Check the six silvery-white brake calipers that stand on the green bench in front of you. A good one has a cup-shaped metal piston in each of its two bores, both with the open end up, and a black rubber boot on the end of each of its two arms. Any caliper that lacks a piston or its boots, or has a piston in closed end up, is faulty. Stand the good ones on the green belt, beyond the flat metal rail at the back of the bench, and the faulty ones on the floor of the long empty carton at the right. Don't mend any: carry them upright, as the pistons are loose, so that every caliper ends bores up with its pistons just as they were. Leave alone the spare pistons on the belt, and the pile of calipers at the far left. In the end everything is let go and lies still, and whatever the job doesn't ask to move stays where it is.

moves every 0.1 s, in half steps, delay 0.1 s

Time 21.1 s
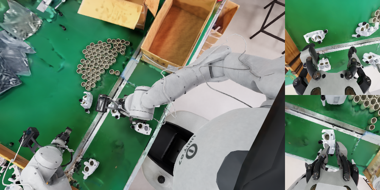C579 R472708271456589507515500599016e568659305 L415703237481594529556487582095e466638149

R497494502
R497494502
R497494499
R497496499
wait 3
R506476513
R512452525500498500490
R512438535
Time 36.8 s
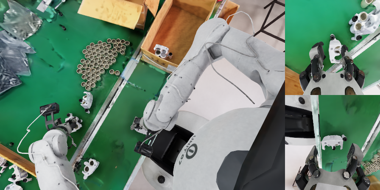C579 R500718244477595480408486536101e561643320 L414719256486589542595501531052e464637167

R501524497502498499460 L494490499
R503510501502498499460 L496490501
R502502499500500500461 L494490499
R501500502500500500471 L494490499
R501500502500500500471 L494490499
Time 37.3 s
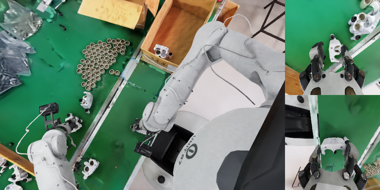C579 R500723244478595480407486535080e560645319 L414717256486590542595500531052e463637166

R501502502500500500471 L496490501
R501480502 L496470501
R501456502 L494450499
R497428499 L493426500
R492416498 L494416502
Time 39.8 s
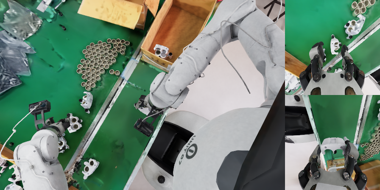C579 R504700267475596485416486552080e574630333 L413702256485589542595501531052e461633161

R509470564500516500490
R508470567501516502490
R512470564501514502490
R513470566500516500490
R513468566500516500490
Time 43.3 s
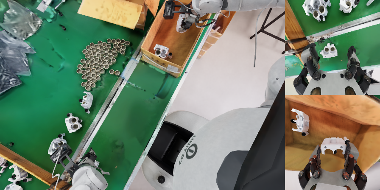C579 R544703374476595518517486598080e622603331 L438706215462590519566512574093e475632126

R539546551499520498490 L538504448496482501509
R539544544499518498490 L531504453496484501506
R529528529501512497490 L520502472498492501500e525508483
R522528522502508499490 L508502490e523516492
R518530519500508500490 L506502501
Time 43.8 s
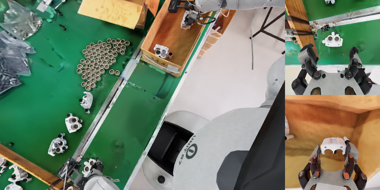C579 R551712384479596521530486594080e619606332 L444707204458590511555515582103e479630119

R523532520499508498490
R519524518499506498490
R511522509
R507522503 Le516518502
R504520499 Le520522501
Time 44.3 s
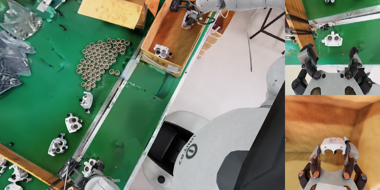C579 R554717387480596522534486593080e616608333 L445707204458590512555515582103e481632119

R507516503
R507516503
R506518501
R506518501 L497498499
R507510503502502499521 Le517518501
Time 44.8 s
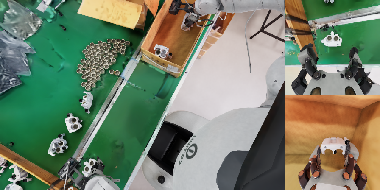C579 R554721387480596521534486593080e615609334 L445707204459590512555515582103e483634119

R507506503502502499521 Le516516502
R504504499500500500518
R506504498
R506504498 L497498499
R507504500
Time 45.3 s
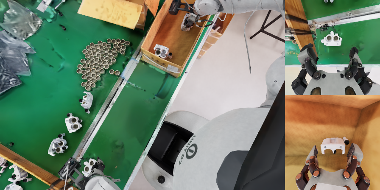C579 R554721388480595522534486593099e614610334 L445707204459590512556514582103e484635119

R507502500
R504502499
hold
hold
hold
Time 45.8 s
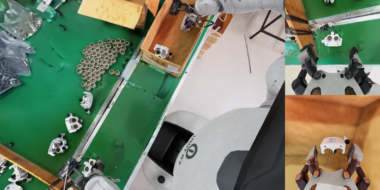C579 R554722387480596522534486593100e615609334 L445707204459590512555515582103e485636119

hold
R500484500 L494522502
R500470500 L488542503
R497458502 L486556500
R494458502 L486558500e525538519
R494458502 L490550499e527536518
R494458502 L493542500499496498500
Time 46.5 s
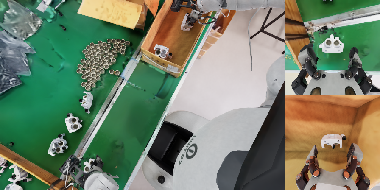C579 R555715388481596522535486593100e618607333 L442717205459590512556515581103e488641122

R493458500 L494522499500496500460
R494458499 L497508499500498500460
R494458499 L499502498500500500460
R496458501 L499502498500500500471
R494458502 L499502498500500500471
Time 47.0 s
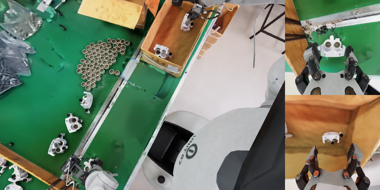C579 R555705388481596522535486593100e622603331 L441721205458590511555515582081e490644124

R494458502 L500502500500500500471e514510503
R494450499 L500480500e511504498
R494444499 L499458498
R494428502 L494430502
R494418502 L491416501
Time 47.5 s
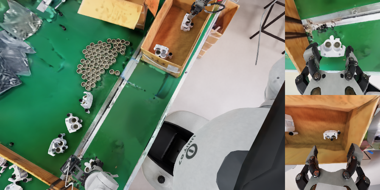C579 R555694387481596522535486593100e625601329 L442716205460591511555514582081e491644123

R492446503 L492442506
R494480502 L491476504
R498496497 L496496501
R498498497 L496496501
L496496501
L496496501
L496496501
L497498502
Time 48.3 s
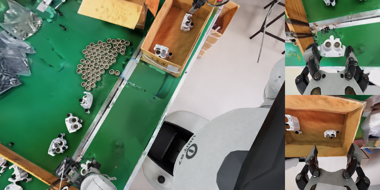C579 R555686388480596522534486593100e627599328 L442708205459591511555514582081e488641121

hold
hold
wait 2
L518502519500514500490
L535506542500528500490
L549506556501534497490
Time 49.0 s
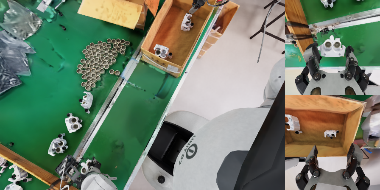C579 R554685388480596522534486593100e627599328 L443708207459590514560515579081e488641122

L551506558502536499490
L549504559500536500490
L549506556500534500490
L549504556502534499490
L549506556500536500490
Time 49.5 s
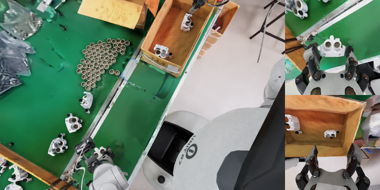C579 R554685388480596522534486593100e627599328 L455709221466590526581515556081e486644127

L549506556500534500490
L549506556499534498490
L549506556499534498490
L548504554500534500490
L550504553502534499490
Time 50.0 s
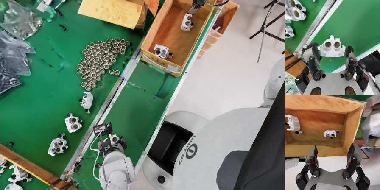C579 R554685388480596522534486593100e627599328 L467711235475591535595515528081e484648134

L548504554502534499490
L548504554500534500490
L549504556500536500490
L549504556500534500490
L548504554500534500490
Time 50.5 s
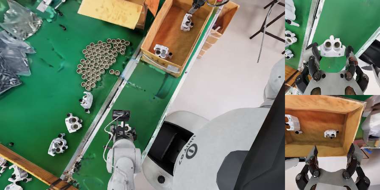C579 R554685388480596522534486593100e627599328 L480712249487591541599515498081e482651144

L549504556500534500490e484504552
L549506556500534500490e483502554
R486502478500494500500 L548504554500536500490
R471504457499486498500 L550504553500536500490
R463506441499482498500 L548506554502536499490
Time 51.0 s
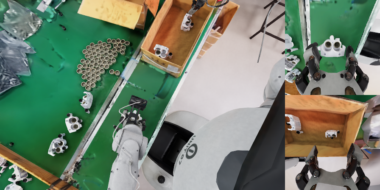C579 R553685385480596521532486594100e627599327 L492713262500591542593515467081e479652157

R462506439499482498500 L548510554502538499490
R462508436499480498500 L529522533500524500490
R463508438499480498500 L512530514498510501490
R464508435499480498500 L503532501
R464508435499480498500 L506524501
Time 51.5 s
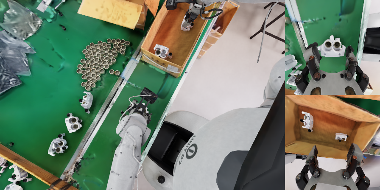C579 R544686370478596518516486598100e627600328 L499718270509590542585515449081e479653167

R464508435498480497500 L506512501501500497514
R464506435498480497500 L506508498501500497509
R464506435499480498500 L504502499499500498519
R464504435499480498500 L505500497497500499511
R465504434499480498500 L503474498499500498508
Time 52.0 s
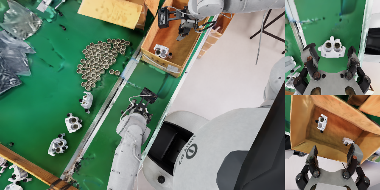C579 R535687354477597513499487599100e624601330 L499720271509590542585515449096e479653168

R465504434500480500500 L503446498
R465504434498480501500 L495430496
R467506433497480499500 L491430494
R468508435499480498500 L471448481
R469508432500480500500 L453462469
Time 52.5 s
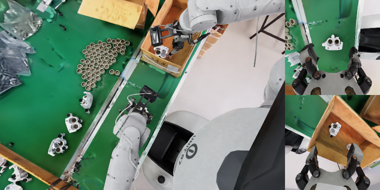C579 R527688338476597508483487598100e619604333 L499706270511590542585514449100e476650166

R469508432498480501500 L442472460
R470510431498478501500 L444470463499498503500
R470514433500478500500 L443472461
R472516432500480500500 L444472460
R472516432499480503500 L444472460
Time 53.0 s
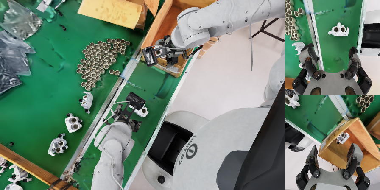C579 R519690322474597504466487593100e611609335 L485699261509590542585515449100e471645157

R473518431499478503500e467538505 L446472462
R473520431498478501500e465542502 L444474463
R474522428497480502500 L443474461e479460461
R475524430497480502500 L443472461e482458462
R476526432497480502500 L440472461
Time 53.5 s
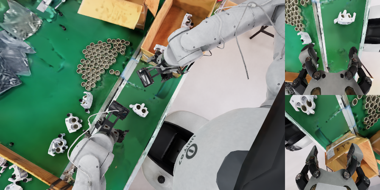C579 R512694305472596499450486585100e602617337 L471691251509590542585515450100e466636147

R477526433497480502500 L443474461
R477526436497480499500 L441474462
R475526435497480499500 L445476465499500498500
R475526435498482501500 L448478465
R478528435500482500500 L467488479
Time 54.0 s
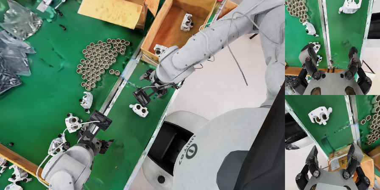C579 R506700289471595492436486576100e591625336 L458684243510590542585514449100e464629139

R479526437500482500500 L487498492
R488516460500488500500
R489516466500490500500 L502502496
R487518466502490499500 L503502498e494486499
R489516462501488497500 L503504498e493484500
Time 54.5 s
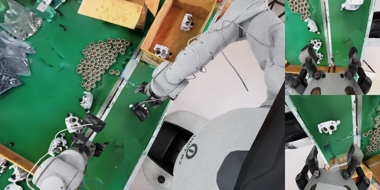C579 R502704277471595490428486568100e582632333 L455683241510590542585515449100e463627138

R492512474500492500500
R492510481500494500500
R494510480
R494508480500496500500
R494508484500496500500e480498499
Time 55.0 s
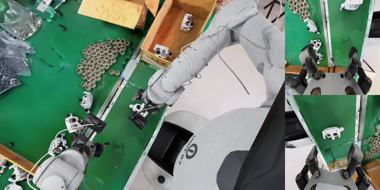C579 R500706271472595488424486563100e576635331 L455683241510590542585514449100e463625138

R496508486502496499500e480496499
R492506488502496499500
R493506486500496500500 Le493486500
R494506492 Le493484500
R498504497
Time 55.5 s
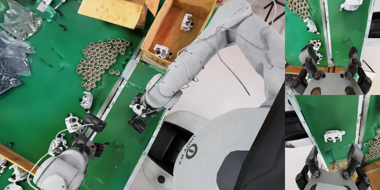C579 R499708268473596487422486560100e573635330 L455684241510590542585514449100e462624137

hold
hold
hold
hold
hold
hold
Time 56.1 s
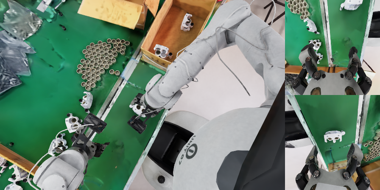C579 R499708268473596487421486560100e572635330 L455684241510590542585514449100e462623137

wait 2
R496520498500496500500
R491542497
R491556497502496499500
R489556495
R492548496499498498500
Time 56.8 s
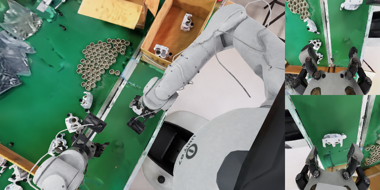C579 R496716267473595487420485558100e571637328 L455684241510590542585514449100e462623137

R496542498
R498524501500500500460
R502508499500500500460
R500500500500500500463
R500498500500500500471
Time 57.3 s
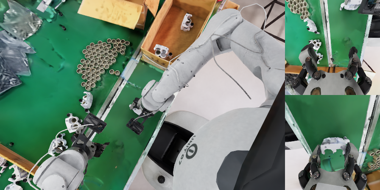C579 R496723266474595486419486557080e569640327 L455684241510590542585514449100e462623137

R500498500500500500471
R500500500500500500471
R500478500
R500454500
R494428499
R491416501
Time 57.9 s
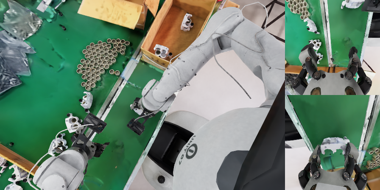C579 R497718266475596486419487557080e569639327 L455684241510590542585514449100e462623137

R491444501
R492476503
R498496504
R498496501
R497496499
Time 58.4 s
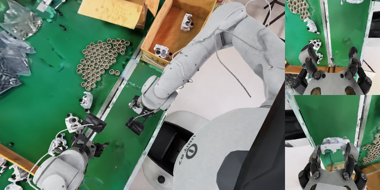C579 R496710266474596486419486557080e569636329 L455684241510590542585514449100e462623137

R497496499
R498496501
R498496501
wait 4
R509474525500502500490
R518448553500504500490
R522428577501506502490
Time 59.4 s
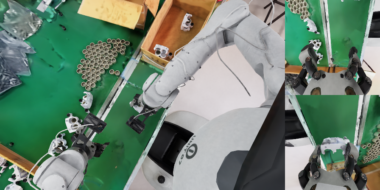C579 R498706269474596486419487558080e572633331 L455684241510590542585514449100e462623137

R526420581501508502490
R528416585501510502490
R526416586501508502490
R525428580502508503490
R523440574504510502490
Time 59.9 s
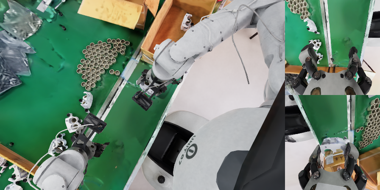C579 R505687289473596488423487563080e589620338 L455684241510590542585514449100e462623137

R526456567503508501490
R523466567501508502490
R526478567500508500490
R527486569500510500490
R528494570500510500490
